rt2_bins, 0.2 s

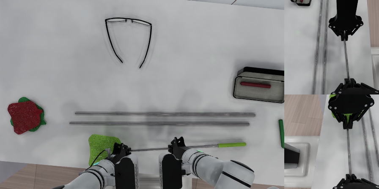R 244 -78 50, -5 29 -96, 100 3 -4, 6. L 239 58 76, 7 -31 -95, -100 -4 -6, 8. Camera 454 -5 860, -5 2 -100, 1 -100 -2

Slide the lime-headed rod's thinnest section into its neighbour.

0 128 132 128 128 128 128 249 128 128 128 128 128 128 255
